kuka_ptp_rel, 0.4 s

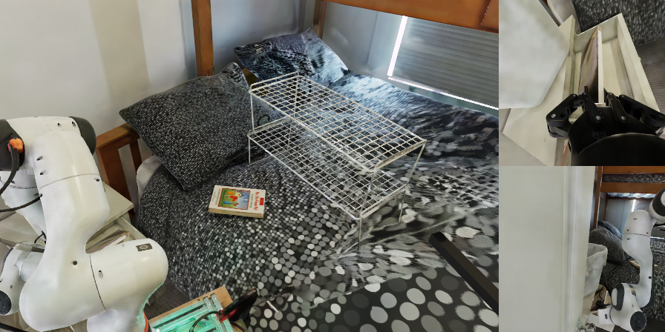R joints -1 49 27 -134 -123 111 33, -105 472 -102, 45 66 -60, 33 -75 -58, 34. Camera 67 -483 923, 36 70 -61, 89 -46 0

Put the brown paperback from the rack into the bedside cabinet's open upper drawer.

PTP_REL {A1 -0.17, A2 -0.01, A3 0.18, A4 0.35, A5 1.08, A6 0.60, A7 -1.34}
GRIP(49.4)
